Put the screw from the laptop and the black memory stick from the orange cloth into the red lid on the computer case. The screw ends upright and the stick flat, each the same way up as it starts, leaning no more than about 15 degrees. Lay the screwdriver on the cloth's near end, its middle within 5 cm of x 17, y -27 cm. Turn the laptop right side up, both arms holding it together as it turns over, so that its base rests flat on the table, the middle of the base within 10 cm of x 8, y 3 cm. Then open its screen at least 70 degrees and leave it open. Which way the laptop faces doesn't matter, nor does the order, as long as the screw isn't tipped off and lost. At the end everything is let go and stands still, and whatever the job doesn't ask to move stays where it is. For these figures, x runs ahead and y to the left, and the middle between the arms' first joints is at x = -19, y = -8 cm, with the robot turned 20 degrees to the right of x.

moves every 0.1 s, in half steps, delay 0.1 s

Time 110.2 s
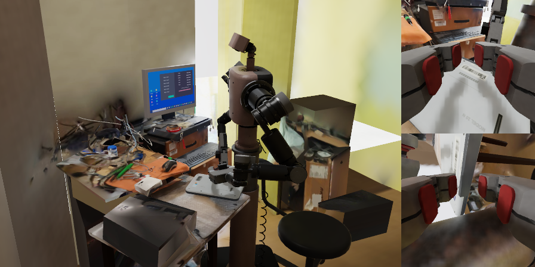C520 R535721692500546411500589546043e575663828 L523699670481530594597493522029e601662581

L519506492500496502500
L521506494498496500496
L525506493498494500500
L525508491500494500500
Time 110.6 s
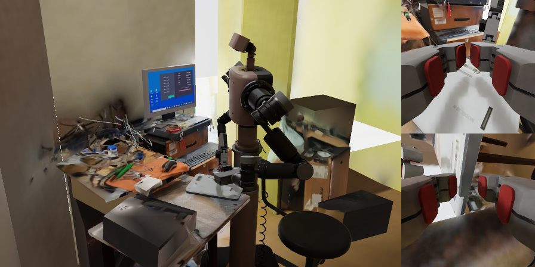C520 R535721692500546411500589546045e575663828 L528701668477531592596494526020e609658583

L525508491500494500500
L525506493498494500500e531484527
L527508493e529486529
L525508493500496502500
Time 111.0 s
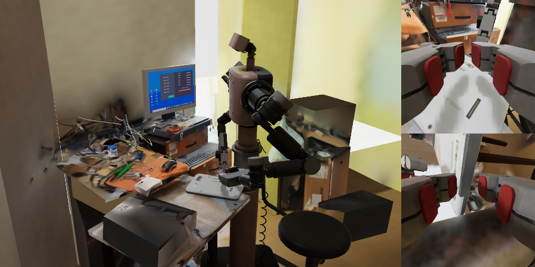C520 R535721692500546411500589546044e575663828 L533703667473531591595494530021e616655587

L517506492500494502500
L519506492498494500500
L523506492
L525506493500496500500
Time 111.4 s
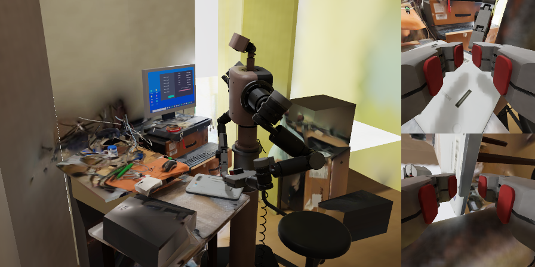C520 R535721692500546411500589546044e575663828 L538704665470532590594496533023e621651591

L525506493500494500500
L527508491498494500500
L525506491498494500500e519482528
L525506493e515484528
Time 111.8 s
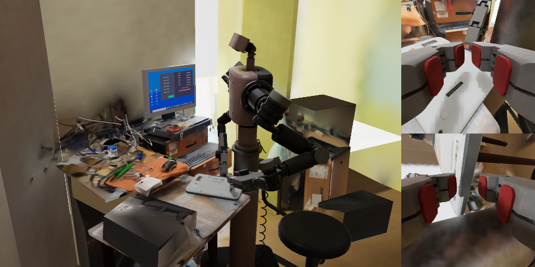C520 R535721692500546411500589546044e575663828 L544706663466533588593497537021e626646594

L517506494500496500500
L517506492500494500496
L523506492498494500500
L525508493498494500500
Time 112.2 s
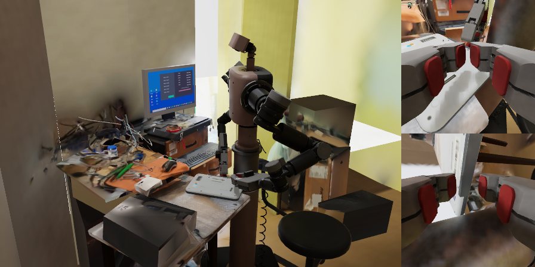C520 R535721692500546411500589546045e575663828 L548707662464533587592497539018e629644598

L525506493
L525506491500496500500
L525508491498494502500e509486525
L525508491498494500500e507486527
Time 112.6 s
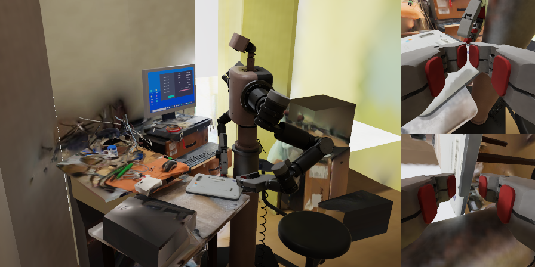C520 R535721692500546411500589546046e575663828 L553708660461533586590498543016e632639600

L519506494
L517510494500496500500
L519514492500494502500
L521516492498494502500
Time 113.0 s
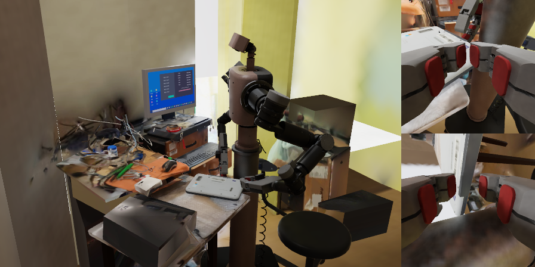C520 R535721692500546411500589546045e575663828 L558711658457534584589499546017e633637604

L521516494498494500500
L519516494
L517514494500496500500
L506520497
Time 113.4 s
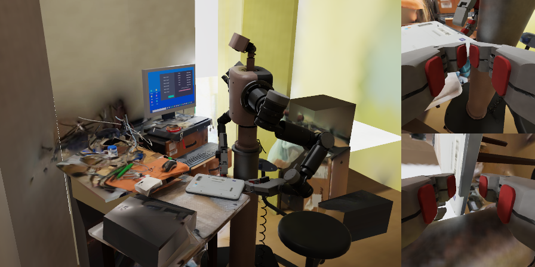C520 R535721692500546411500589546047e575663828 L563714657454535582587499549016e634636606

L496526500
L492524501
L492524503
L496514502e491512507
